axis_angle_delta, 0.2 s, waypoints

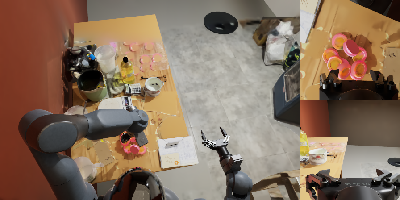R 421 -325 174, 93 28 -26, 28 -96 -4, 103. L 347 95 132, 8 16 -98, -55 83 10, 72. Camera 16 -27 1146, 49 3 -87, 7 -100 1

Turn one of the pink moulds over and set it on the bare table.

left position: -1.4 -1.2 -0.5; rotation: 0.22 0.01 -0.98 16.9; gripper: 7.2
